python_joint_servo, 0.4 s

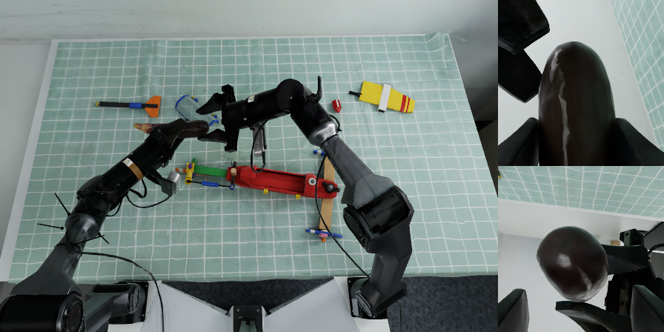R joints 30 114 -107 55 61 96, 358 94 264, 4 85 -53, -99 -5 -14, 57. L joints 1 77 -37 65 -46 49, 358 150 243, 75 -63 -18, -4 23 -97, 40. Camera 6 0 928, 36 -1 -93, -2 -100 0
right.servo_j([0.524, 1.994, -1.865, 0.964, 1.066, 1.672])
right.gripper.move(0.057)
left.servo_j([0.012, 1.348, -0.640, 1.129, -0.806, 0.860])
left.gripper.move(0.040)

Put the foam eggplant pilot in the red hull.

right.servo_j([0.555, 2.051, -1.894, 0.971, 1.028, 1.671])
right.gripper.move(0.058)
left.gripper.move(0.036)
